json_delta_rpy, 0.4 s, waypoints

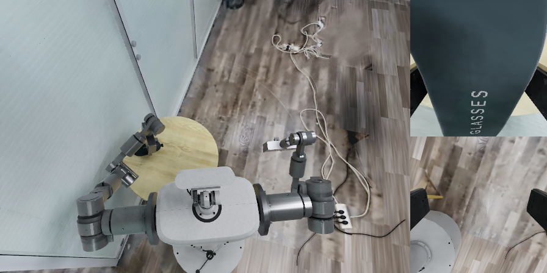R 403 -418 94, 28 3 -96, 0 -100 -3, 94. L 494 328 54, -7 23 -97, -96 -28 0, 72. Camera -151 7 1362, 47 -2 -88, -8 -100 -2

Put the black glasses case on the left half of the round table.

{"right": {"position": {"x": -0.1, "y": 0.0, "z": 0.0}}, "left": {"position": {"x": 15.2, "y": 5.5, "z": -23.4}, "rotation": {"roll": 0.1, "pitch": -0.4, "yaw": 0.5}, "grip": 0.72}}
